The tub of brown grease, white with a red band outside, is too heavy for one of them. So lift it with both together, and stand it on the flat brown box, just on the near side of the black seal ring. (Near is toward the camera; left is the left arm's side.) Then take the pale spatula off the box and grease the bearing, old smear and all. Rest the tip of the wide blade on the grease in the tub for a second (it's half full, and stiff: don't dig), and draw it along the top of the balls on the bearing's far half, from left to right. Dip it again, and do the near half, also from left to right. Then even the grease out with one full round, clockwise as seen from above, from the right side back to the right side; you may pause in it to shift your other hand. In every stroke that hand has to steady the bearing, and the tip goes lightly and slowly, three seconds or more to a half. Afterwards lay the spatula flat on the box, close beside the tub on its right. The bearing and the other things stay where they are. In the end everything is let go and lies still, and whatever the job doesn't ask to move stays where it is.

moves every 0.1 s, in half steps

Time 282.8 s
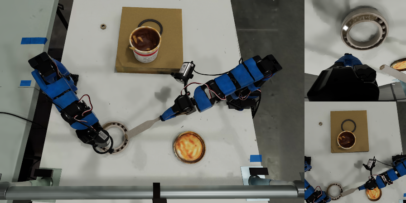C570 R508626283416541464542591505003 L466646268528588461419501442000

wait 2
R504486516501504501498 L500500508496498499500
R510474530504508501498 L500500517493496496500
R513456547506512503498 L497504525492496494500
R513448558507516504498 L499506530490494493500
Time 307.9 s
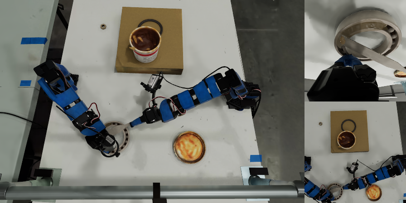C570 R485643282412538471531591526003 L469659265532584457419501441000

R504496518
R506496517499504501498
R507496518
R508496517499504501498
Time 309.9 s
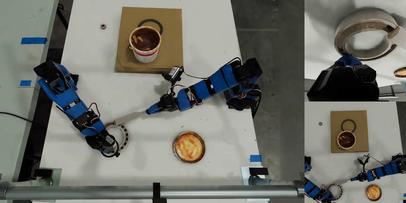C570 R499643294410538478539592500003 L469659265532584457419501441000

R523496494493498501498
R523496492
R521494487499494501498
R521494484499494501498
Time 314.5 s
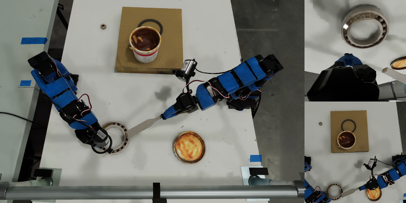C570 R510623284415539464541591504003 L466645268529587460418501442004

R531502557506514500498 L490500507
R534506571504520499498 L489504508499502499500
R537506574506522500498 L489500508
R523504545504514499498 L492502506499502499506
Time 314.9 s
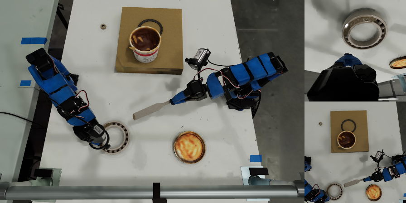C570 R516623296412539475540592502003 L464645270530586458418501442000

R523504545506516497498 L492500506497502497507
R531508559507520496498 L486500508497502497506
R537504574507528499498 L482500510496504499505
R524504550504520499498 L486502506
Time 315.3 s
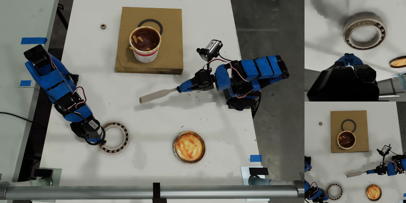C570 R522622306409540487540592499003 L462644272531584456418501443004

R524504547504520499498 L483500508497504497505
R532508561506526497498 L477500514494504497500
R531506559506528497498 L479500513494504497500
R531508559504530496498 L476500516496506496500
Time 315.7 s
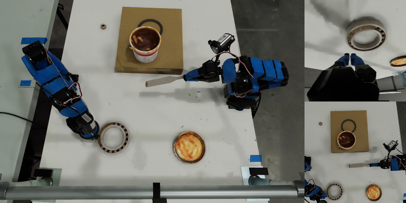C570 R527622316408540503540592495003 L459644275532582453417501445008

R535510567504536496498 L469498520493508496500
R527508550503528497498 L476498513494506497500
R525510548503528497498 L477500514494506497507
R532516558504536496498 L470500521493508496507
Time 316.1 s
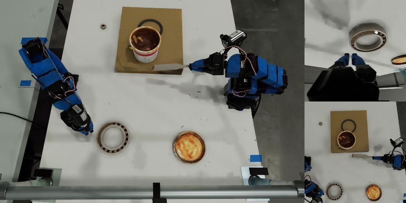C570 R533622327411539522538592489003 L454643278533579448415501448012

R537520568503542497498 L465498524493510496509
R537520565501542499498 L465498524493510496506
R531528568501542499498 L465500524493510496507
R524532569501542499498 L466500523493510496500
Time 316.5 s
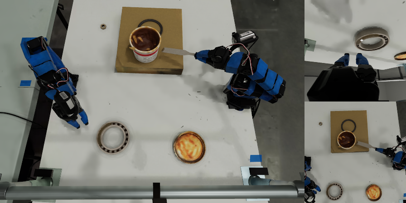C570 R539626340420538546532593480003 L448642283533573440412501453021

R497542559501526499498 L472502520494510497505
R472550545501512499498 L476502516497510497500
R473550530496504493498 L483502511499506499500
R486550517494502492498 L484502510497506500500
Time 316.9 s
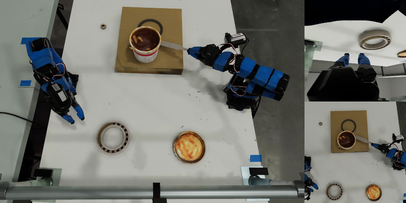C570 R535631347422534553528594480003 L444641285531571436410501457024

R491548514497502494498 L482502513499508499500
R497536508497502494498 L484502510499508499500
R504524504496502493498 L487504507
R510522501490502484517 L493504504
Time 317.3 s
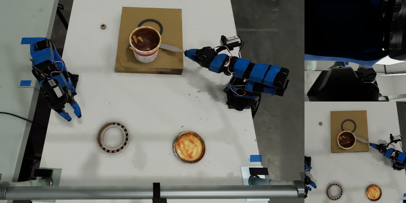C570 R533637348423536552529593479004 L441641288530569434408501460024

R514530500484504476517 L496504501
R516534499480504469524 L497504500
R516532499477504466514 L497504500
R514534500476504465515 L497504503
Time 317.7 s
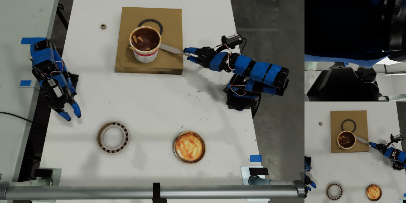C570 R535641347432556547545583467029 L441641288529569434408501460024

R513536499475502463509 L497504503
R511532500473502462510 L497504500
R510528501473502462506
R508524500475502463506
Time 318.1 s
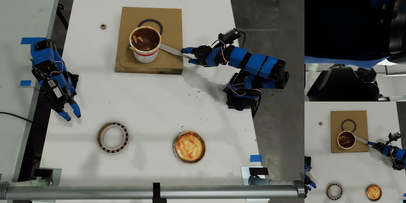C570 R536646347448577536563563455040 L441641288529569434408501461024

R508522500475502463500
R507520501475502463500
R507520501475502463500
R521514493482502473500
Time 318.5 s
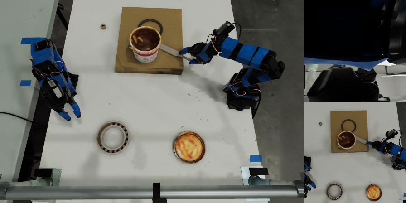C570 R537648346467592523574540447043 L441641288529570434408501461024

R534510483489502483500
R534488483497502494500
R527472487500502500500
R521468493503502503500
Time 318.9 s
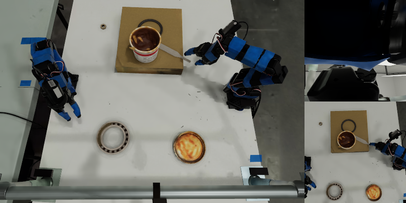C570 R541644344469593522575538446043 L441641288529570434408501461024

R517476494
R514478497501502501500
R511484497
R510488499500502500500
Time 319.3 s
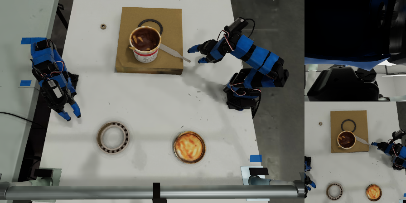C570 R543640343466591524574541446043 L441641288529570434408501461024

R508490500500502500500
R508490500
R508490500500502500500
R510492499
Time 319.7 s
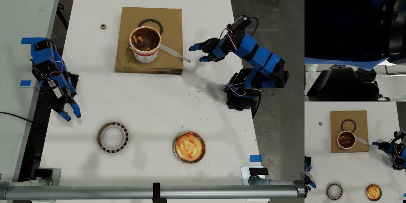C570 R543636343464590525573544447043 L441641288528570434408501461024

R507498499
R507504501
R507506501
R506506500
R506506500
R506506500
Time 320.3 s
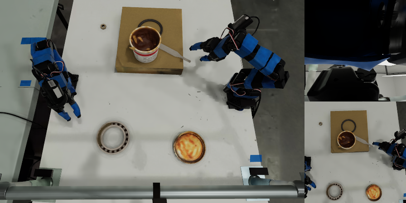C570 R543636343464590525572544447043 L441641288528570434408501461024

R506504500
R503504500
hold
hold
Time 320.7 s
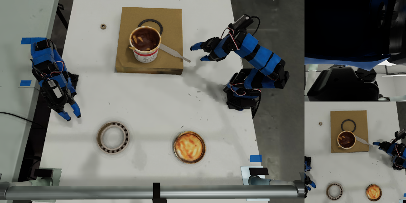C570 R544636343465590525572543446043 L441641288528570434408501461024

hold
hold
hold
hold
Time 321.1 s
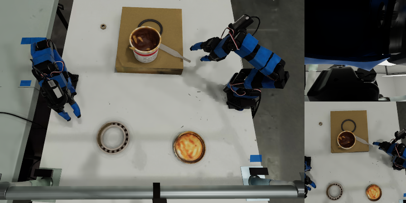C570 R544636343465590525572543446043 L441641288528570434408501461024

hold
hold
hold
hold
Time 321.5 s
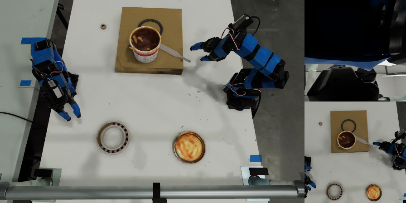C570 R544636343465590525572543446043 L441641288528570434408501461024

hold
hold
